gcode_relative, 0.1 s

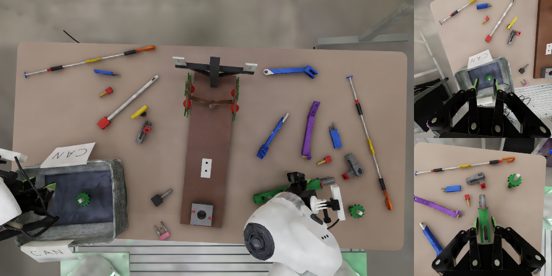R 325 -277 45, 15 -55 -82, -97 -25 0, 40. L 367 371 241, 16 -5 -99, -27 -96 0, 42. Camera 455 -8 852, 2 2 -100, -1 -100 -2

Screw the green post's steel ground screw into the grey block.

T1 G91 G1 X0.5 Y-2.8 Z-4.6 A0.1 B-0.1 C0.1 S40.7
T2 G91 G1 X0.0 Y0.0 Z0.0 A0.0 B0.0 C0.0 S42.1
